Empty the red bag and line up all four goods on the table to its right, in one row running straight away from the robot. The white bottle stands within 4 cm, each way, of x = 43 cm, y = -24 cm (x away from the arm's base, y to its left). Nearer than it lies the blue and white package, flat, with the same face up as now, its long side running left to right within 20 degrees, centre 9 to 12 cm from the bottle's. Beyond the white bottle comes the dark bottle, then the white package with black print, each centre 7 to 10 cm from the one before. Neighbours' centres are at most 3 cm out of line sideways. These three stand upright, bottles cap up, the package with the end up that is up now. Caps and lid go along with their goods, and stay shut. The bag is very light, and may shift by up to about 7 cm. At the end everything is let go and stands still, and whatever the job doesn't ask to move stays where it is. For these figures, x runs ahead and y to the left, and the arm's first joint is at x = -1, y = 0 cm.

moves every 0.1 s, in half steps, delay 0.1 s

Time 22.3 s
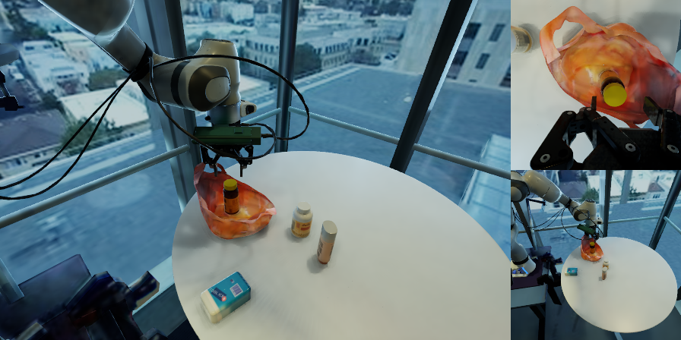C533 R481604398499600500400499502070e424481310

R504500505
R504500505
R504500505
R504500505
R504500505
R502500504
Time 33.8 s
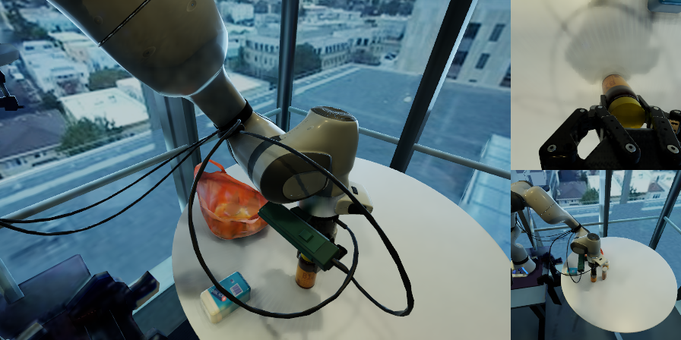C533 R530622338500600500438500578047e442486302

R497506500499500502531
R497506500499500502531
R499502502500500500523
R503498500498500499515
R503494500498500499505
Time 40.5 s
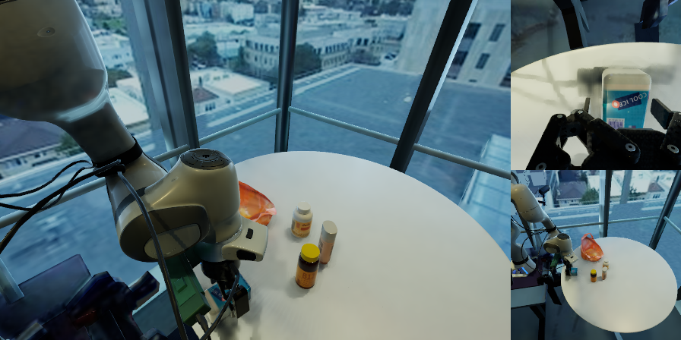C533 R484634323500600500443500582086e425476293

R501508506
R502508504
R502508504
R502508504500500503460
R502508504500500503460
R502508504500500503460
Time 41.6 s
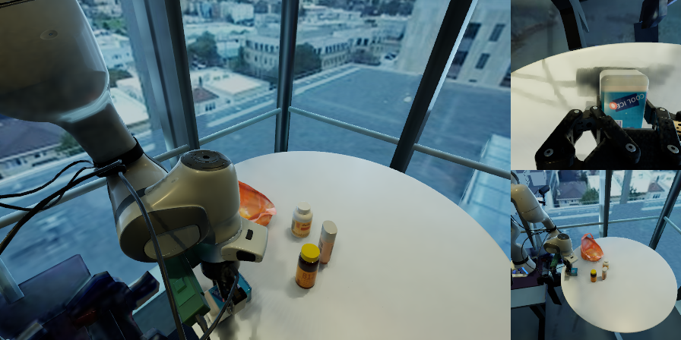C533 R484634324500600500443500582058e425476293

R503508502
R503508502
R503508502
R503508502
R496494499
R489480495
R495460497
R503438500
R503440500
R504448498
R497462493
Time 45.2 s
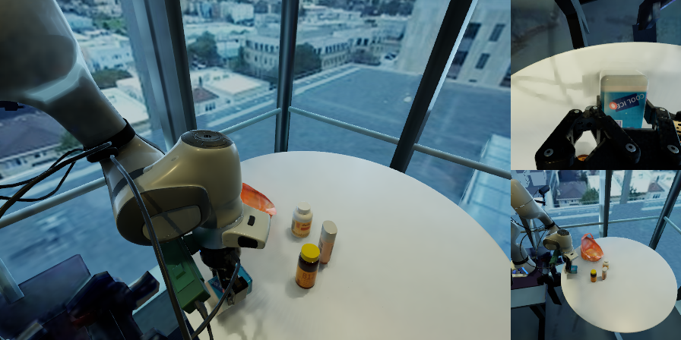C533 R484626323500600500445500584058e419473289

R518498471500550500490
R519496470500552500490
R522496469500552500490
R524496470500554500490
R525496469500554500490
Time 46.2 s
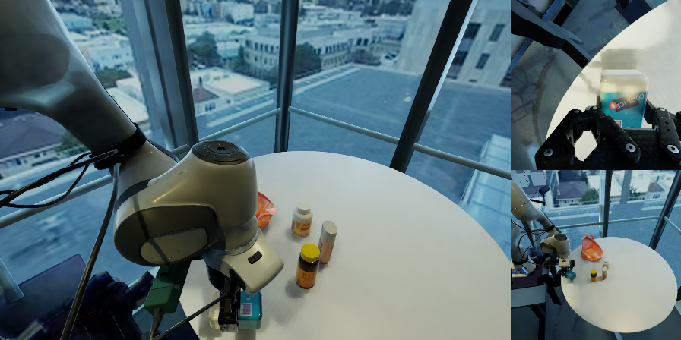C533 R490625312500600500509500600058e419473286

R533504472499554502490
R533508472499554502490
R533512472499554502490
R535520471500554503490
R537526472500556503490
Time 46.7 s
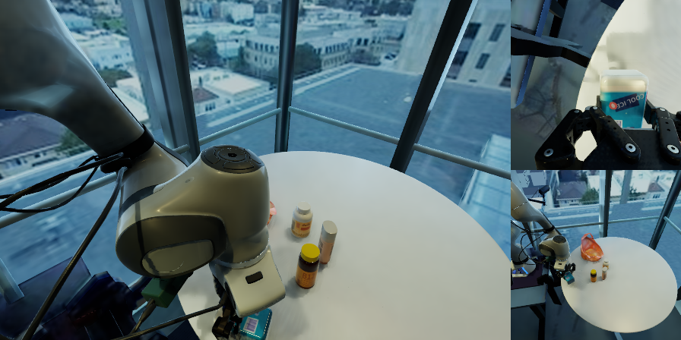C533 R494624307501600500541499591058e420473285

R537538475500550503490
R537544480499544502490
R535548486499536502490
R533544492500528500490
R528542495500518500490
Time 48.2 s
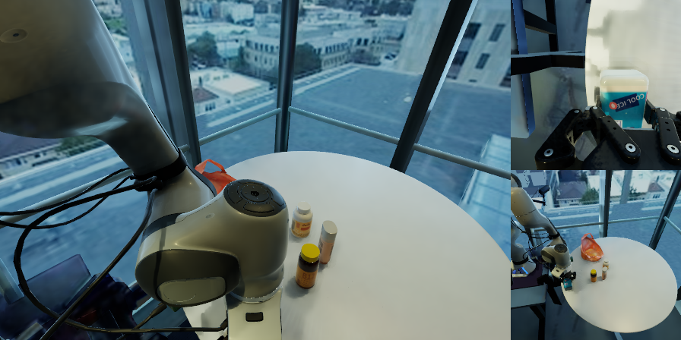C533 R497633302498600499566501575058e430477290

R512518504
R512518504
R512518501
R510518500
R508514499
R507512497
R507512497
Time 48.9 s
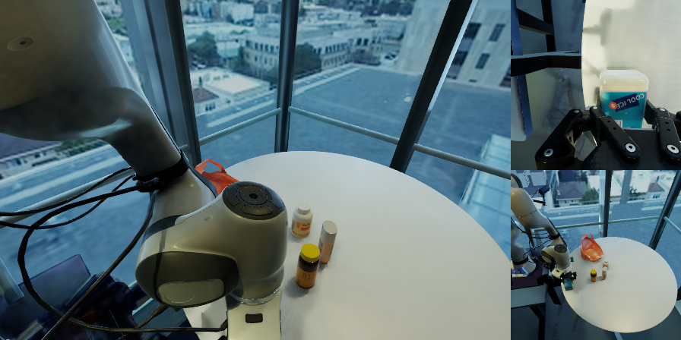C533 R497634302500600500567500574058e431477290

R507512497
R507512497
R507512497
R504512498
R504512498
R504512498
R504512498
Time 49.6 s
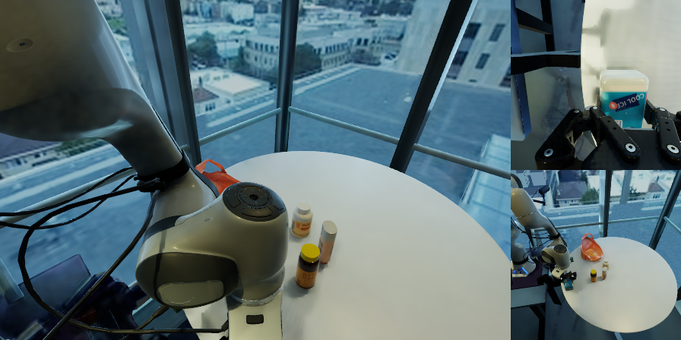C533 R498634302500600501567499575058e431478290

R502512497
R510518500
R517524500
R510524500
R498524496
R493522495497498500530
R493522495497500500530
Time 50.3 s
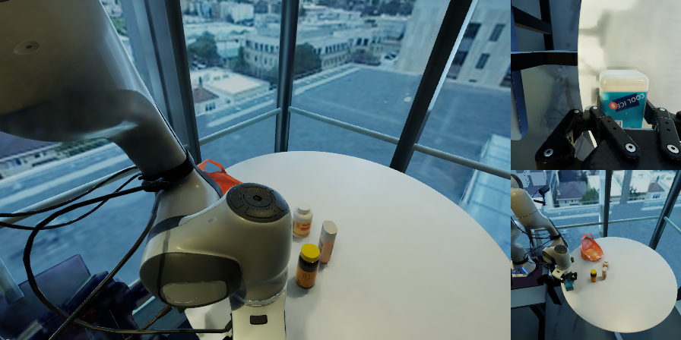C533 R499634303500600502566499575058e432478290

R493522495496500502530
R492516497497500500523
R496504502499500502514
R499496504500500500505
R501492506
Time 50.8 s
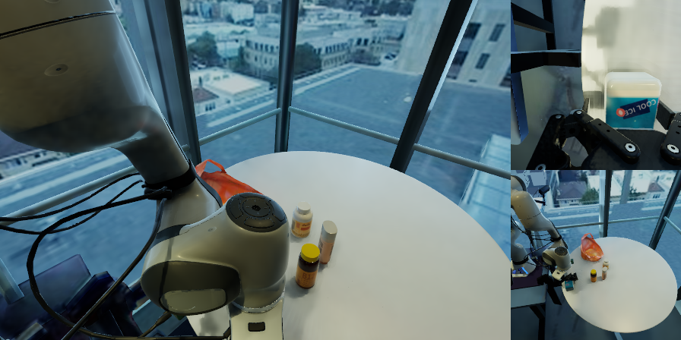C533 R498638301499600500566500575088e434479292

R501492506
R499492504
R499492504
R499492504
R499492504
R499492504
R490460503
R482430502
R483408510
R482394519
R487402540500506503500
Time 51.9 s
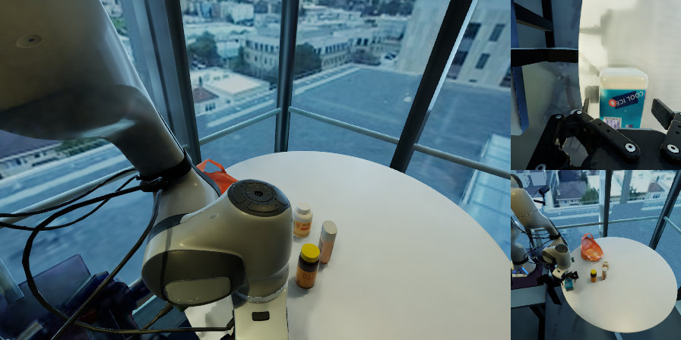C533 R500630303501600500565499576088e429477290

R492418556500506503500
R499440570499508502500
R506456578498508503500
R508470582495508504500
R511476581495508504500
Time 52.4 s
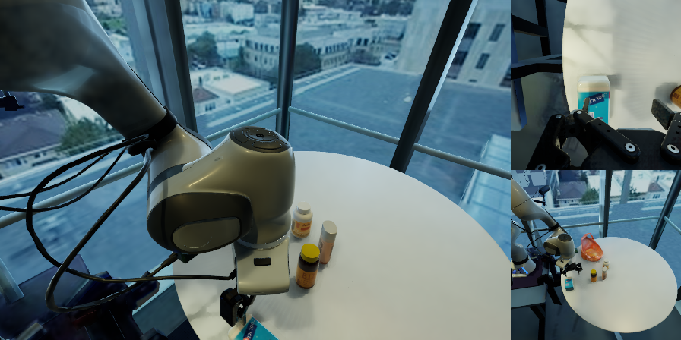C533 R501618317502600502567497574088e421474287

R515482582495510504500
R519486580494510505500
R523490578494510505500
R527490579495510507500
R532490579495510507500
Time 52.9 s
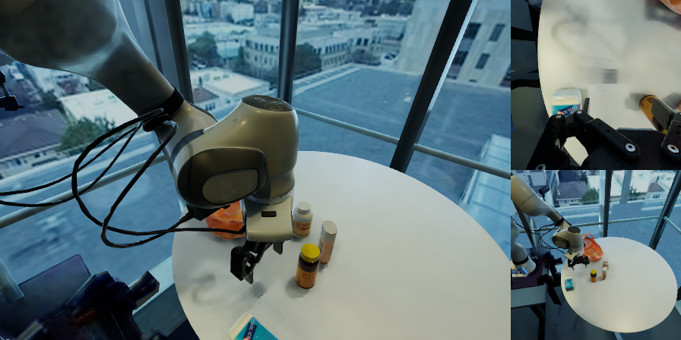C533 R505614333502600502569497572088e423475292

R535490579495510507500
R539490580497512505500
R540492578497512505500
R543492577497512505500
R544492576495510507500
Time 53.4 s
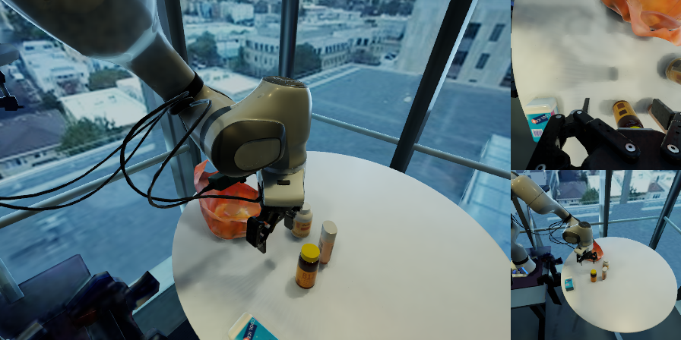C533 R513611348502600502572497569088e428478299

R547492575495510507500
R550492575494512505500
R551492573494512505500
R553492574494512505500
R536496553497510505500
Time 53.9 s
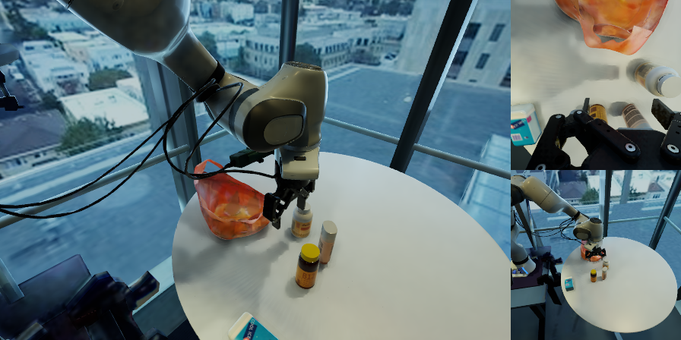C533 R522609362502600502574497567088e434483306

R535498547497508505500
R531498539497508505500
R529496538494508505500
R521496530494508505500
R517498527495508504500
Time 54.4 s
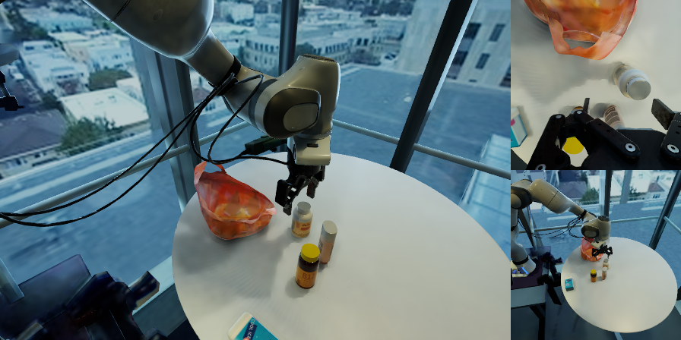C533 R528607370502600502575498566088e439488311

R514500522495508504500
R510500520497508505500
R510498517497508505500
R508498516497508505500
R508498513495506504500
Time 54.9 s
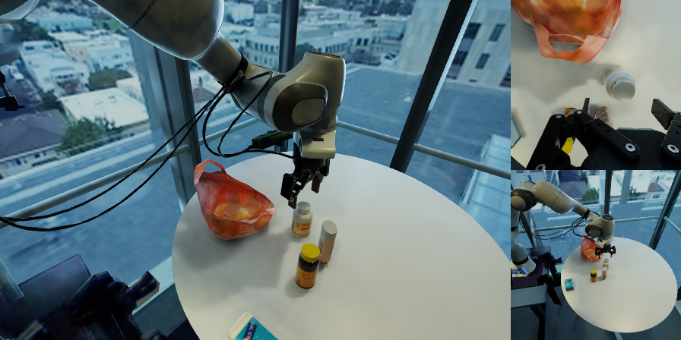C533 R532607374502600502576497565088e441491314

R507500515495506504500
R505500511495506504500
R500502507495506504500
R496502502495506504500
R494502498494506505500
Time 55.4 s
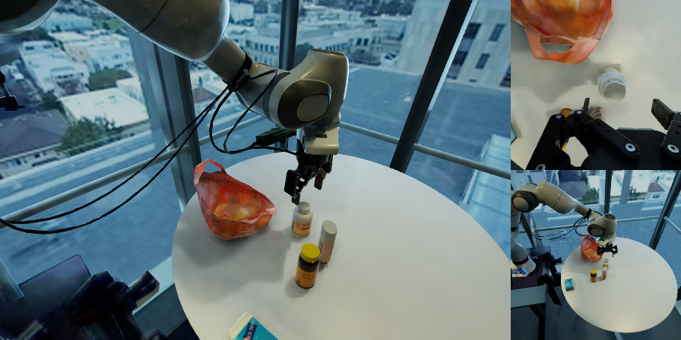C533 R534607376502600502576497564088e442492315

R492500497494506505500
R493500495495506504500
R493500495495506504500
R493502495495506504500
R493502495495506504500
R493502495495506504500
R493502495495506504500
R493500495495506504500
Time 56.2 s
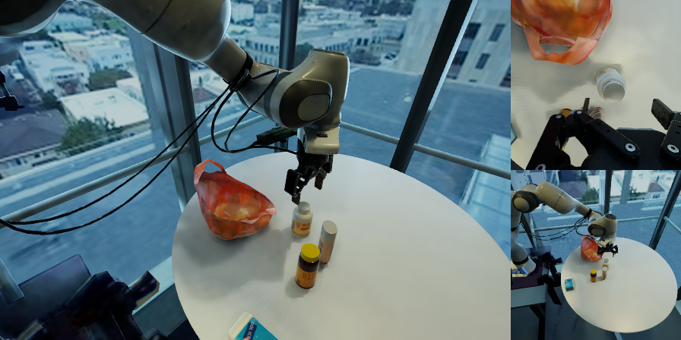C533 R533607376501600502577498564088e443493315

R495500497496504502500
R498500496
R498500496
R499500494
R499500494
R498520499
R499540504
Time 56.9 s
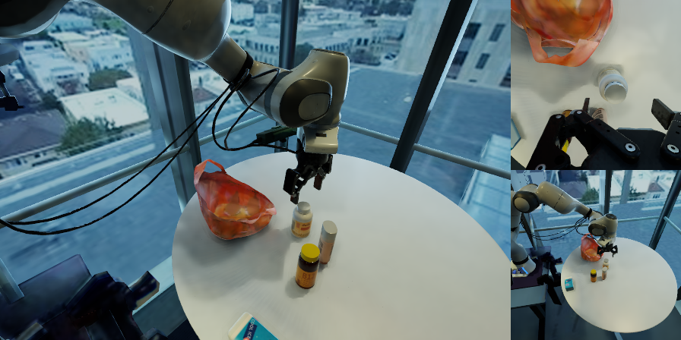C533 R533607376500600501578500563088e443494316

R499566504
R504584505
R508586506
R510582507
R510566507
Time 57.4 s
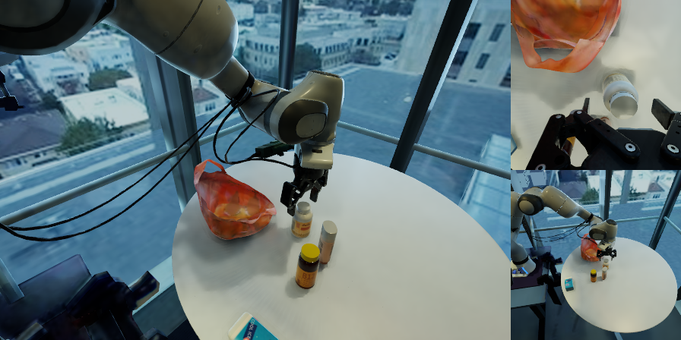C533 R531620376498600498578503563088e446498319

R509552509
R507528507505500496500
R505508506505500496500
R505498506505500496500
R505496506505500496500
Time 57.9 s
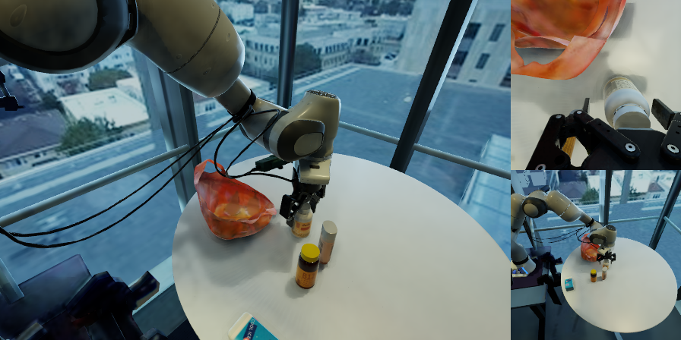C533 R531626376498600498578503562088e448501321

R505496506505500496500
R504498505
R503498502504500498460
R502498501504500498460
R502498501504500498460
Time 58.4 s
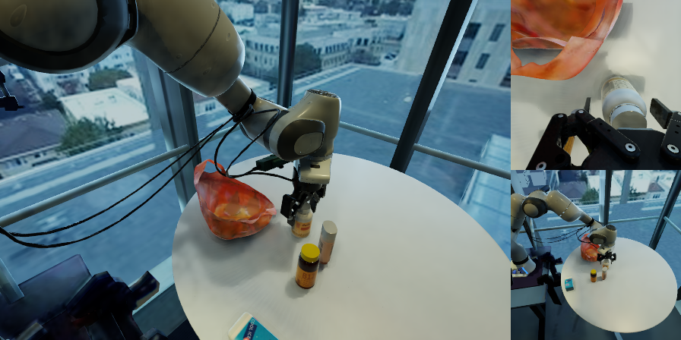C533 R532626376499600498578502562075e448501321

R502498501504498498460
R502498501504498498460
R502498501504498498460
R502498501504498498460
R502498501504498498460
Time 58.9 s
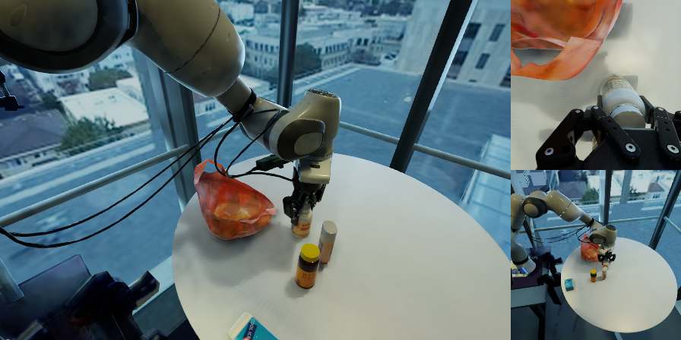C533 R532626376499600499579502562056e448501321

hold
hold
R496500495
R496500495
R490482493
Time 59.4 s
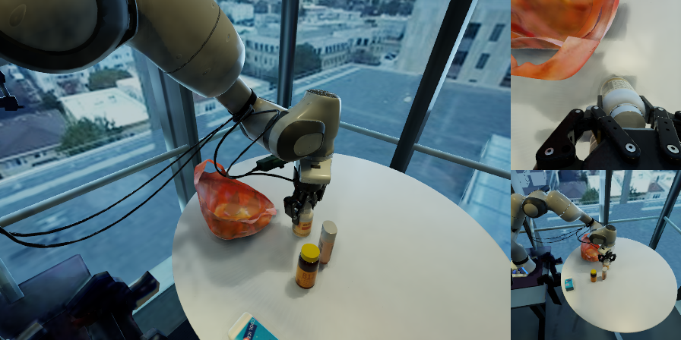C533 R533626377500600500578500562056e448500320

R487466491
R487438491
R489414492
R487396491
R483390486
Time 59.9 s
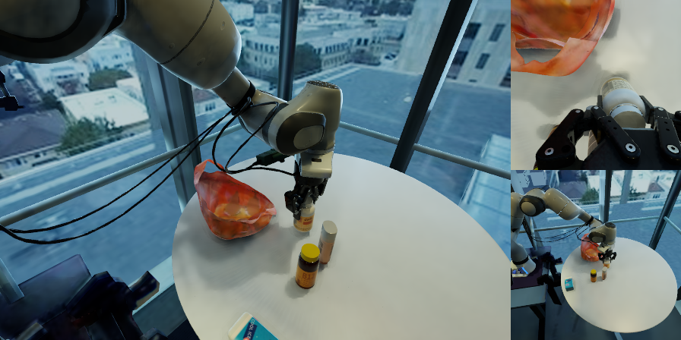C533 R533618378501600502578497562056e445497318

R483390483495500504490
R484394481493500503490
R490400483492500504490
R497406488490500503490
R501434488490500503490
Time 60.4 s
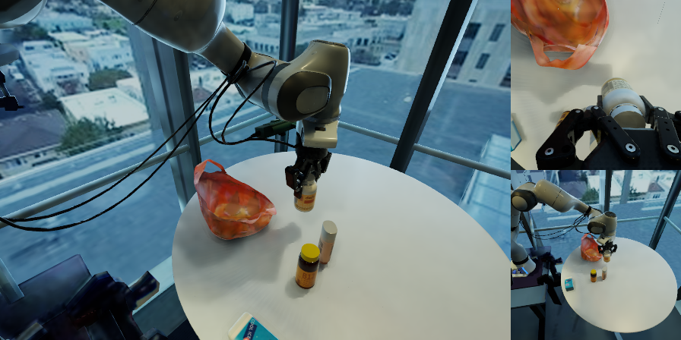C533 R532600378500600504578497562056e441491314

R501460488490500500490
R500482486490500500490
R500494486490500500490
R500494486490500500490
R500494486490500500490
R500494486490500500490
R500494486490500500490
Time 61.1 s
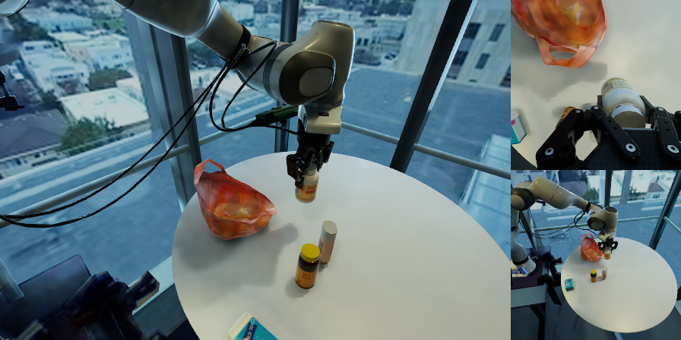C533 R532595378500600504578497562056e440489313

R501494488490500500490
R501494496493502500490
R500496500
hold
hold
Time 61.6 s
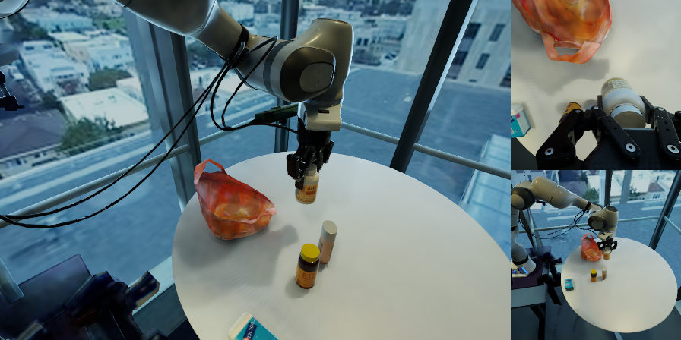C533 R532595376500600501577500563056e439489313

hold
hold
hold
hold
hold
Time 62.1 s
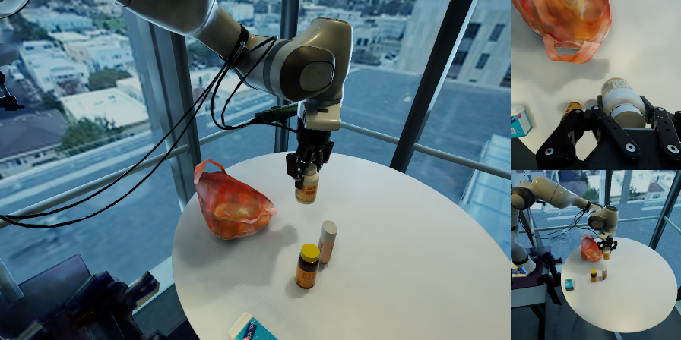C533 R532594376500600500578500562056e439489313

hold
hold
R503502500
R495502477500508500490
R486500451500518500490
R476498427502526501490
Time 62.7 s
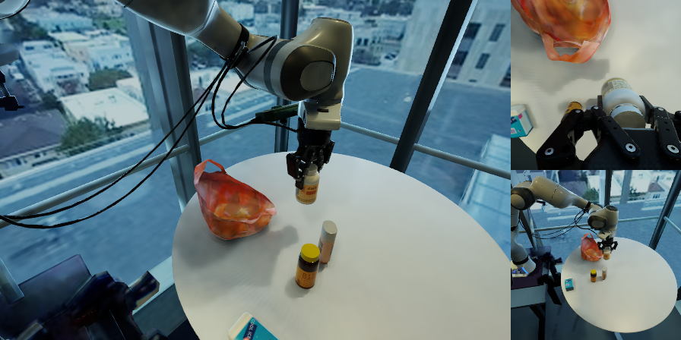C533 R533595375500600499580501559056e439489312

R465494411502530501490
R456488407503530500490
R451486406507532497490
R449486410508532496490
R449490410506532495490
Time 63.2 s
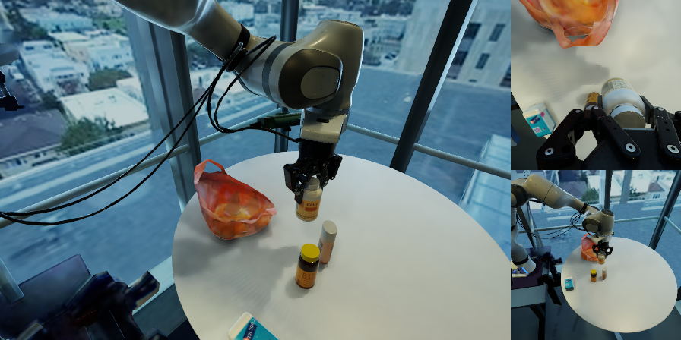C533 R529595358498600497591503542056e435484307

R449490410506532495490
R452492409506532495490
R454492410507532493490
R454492410507532493490
R454492410507532493490
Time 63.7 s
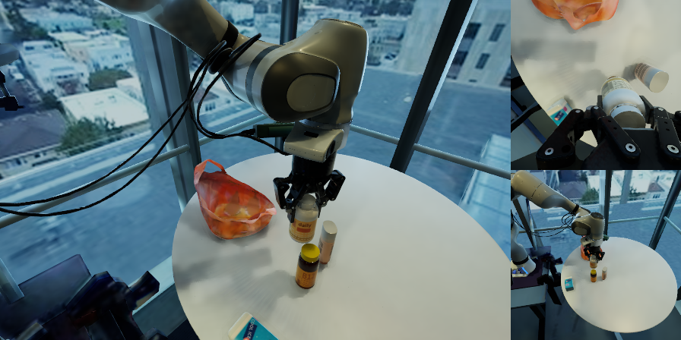C533 R524594342497600497597503522056e428478298

R454492413507532493490
R457502415507530493490
R462512419507530493490
R469534436507524493490
R478554452506520492490
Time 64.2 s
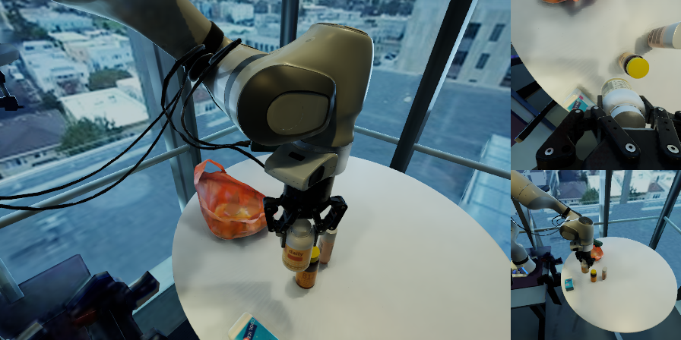C533 R519595327497600498600503504056e424475291

R484572474505512493490
R490584490505506493490
R496592499505504493490
R501594506506502495490
R501572508506502495490
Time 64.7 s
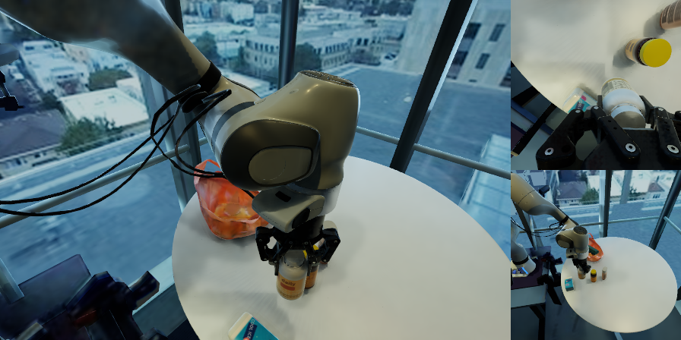C533 R517609321498600497600502497056e426476292

R501562508508500496490
R502552511508498496490
R500546510508498496490
R501542508508498496490
R500532507508498496490
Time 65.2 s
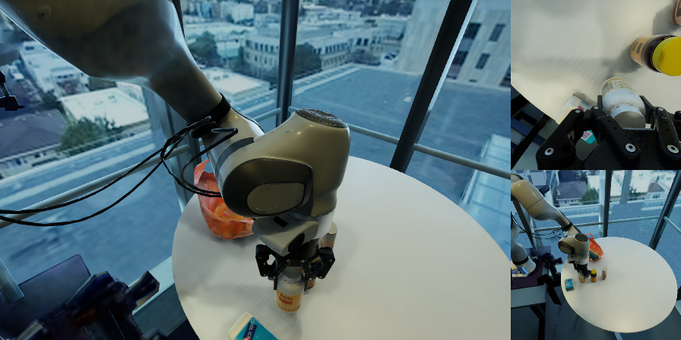C533 R517619322498600496600502496056e432479297

R498526506508498496490
R497520505509498494490
R495520504511498495490
R492520504511498495490
R492520501508498496490
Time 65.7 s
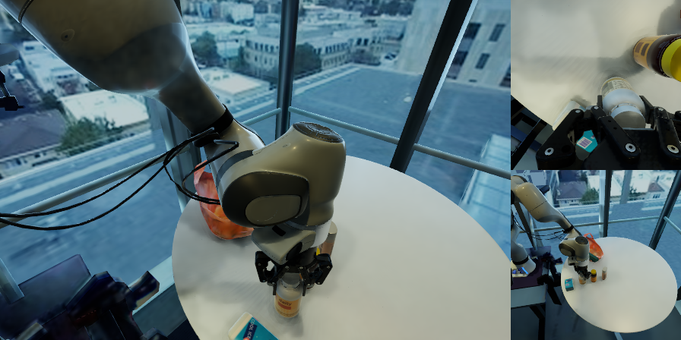C533 R516624322498600497600502496056e434481299

R492520501508498496490
R493514503508498496490
R495510504508498496490
R497506505508498496490
R497502505509498494490
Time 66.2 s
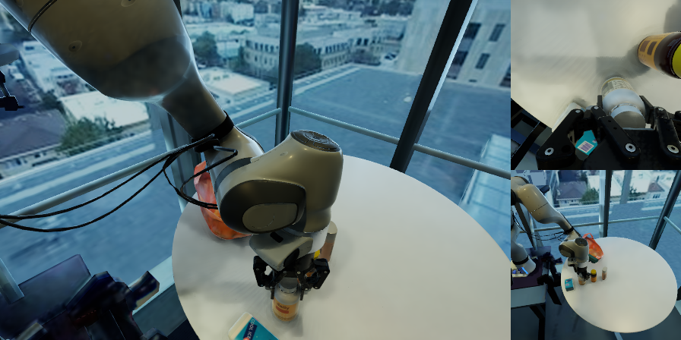C533 R516626321498600496600502496056e435481300

R497502505509498494490
R497502505508498496490
R497502505508498496490
R497502505508498496490
R497502505508496496490
R497502505508498496490
R497502505508498496490
R497502505508498496490
R497502505508498496490
R497502505508498496533
